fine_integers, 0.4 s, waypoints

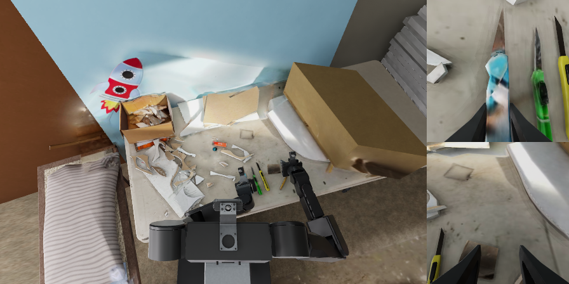R 449 -321 108, 79 18 -58, 22 -98 0, 41. L 351 -118 21, 51 -13 -85, 17 -95 25, 23. Camera -110 25 1355, 47 3 -88, 2 -100 -2
44917,-32103,10843,-26929,-3017,-13827,4110,35149,-11772,2111,28251,3441,7468,2342

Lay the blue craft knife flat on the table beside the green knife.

44916,-32086,10846,-26919,-3025,-13831,4190,35080,-11820,2026,28275,3426,7445,4212
